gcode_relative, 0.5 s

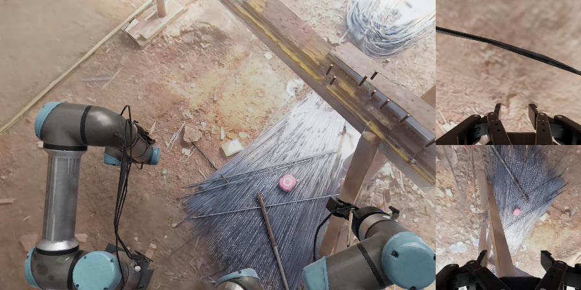R 378 -309 704, 46 4 -89, 0 100 4, 88. L 575 477 38, 33 -17 -93, 47 89 0, 50. Camera 108 -68 1488, 35 14 -92, 38 -93 0

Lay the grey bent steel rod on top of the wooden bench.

T2 G91 G1 X-0.3 Y-0.5 Z-7.4 A0.0 B0.0 C0.0 S50.2
